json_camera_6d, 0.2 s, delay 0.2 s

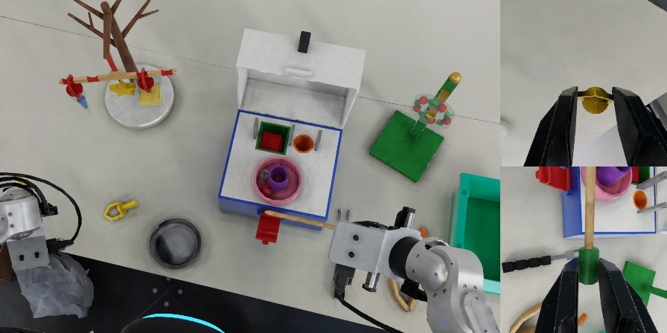R 141 89 777, -41 -17 90, 24 -97 -7, 13. L -348 54 895, -31 -5 95, -94 16 -30, 26. Camera 946, 0 -31 -95
{"right": {"position": [0.141, 0.089, 0.777], "rotation": [-0.883, -0.183, -0.433, 0.238, -0.969, -0.074], "gripper": 0.013}, "left": {"position": [-0.348, 0.054, 0.895], "rotation": [0.133, 0.986, 0.097, -0.941, 0.157, -0.301], "gripper": 0.026}}

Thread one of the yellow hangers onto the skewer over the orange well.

{"right": {"position": [0.185, 0.051, 0.783], "rotation": [-0.906, -0.094, -0.412, 0.206, -0.949, -0.237], "gripper": 0.000}, "left": {"position": [-0.308, 0.040, 0.881], "rotation": [0.304, 0.949, 0.079, -0.925, 0.314, -0.215], "gripper": 0.000}}
